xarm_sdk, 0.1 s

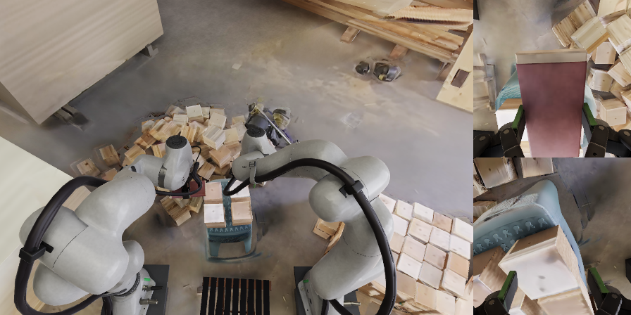R 423 -72 92, -11 9 -99, -28 -96 -5, 91. L 358 177 156, -2 2 -100, 99 11 -1, 71. Camera -180 -15 1244, 54 -1 -84, 0 -100 2
right.set_servo_cartesian([423.3, -71.8, 92.2, -177.1, 7.5, -16.0])
right.set_gripper_position(848)
left.set_servo_cartesian([357.9, 177.4, 156.1, -179.3, -1.3, 96.1])
left.set_gripper_position(668)

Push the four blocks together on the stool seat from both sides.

right.set_servo_cartesian([405.7, -95.6, 100.2, -176.5, 9.5, -31.0])
right.set_gripper_position(850)
left.set_servo_cartesian([367.1, 130.6, 149.3, -180.2, -2.5, 96.7])
left.set_gripper_position(289)
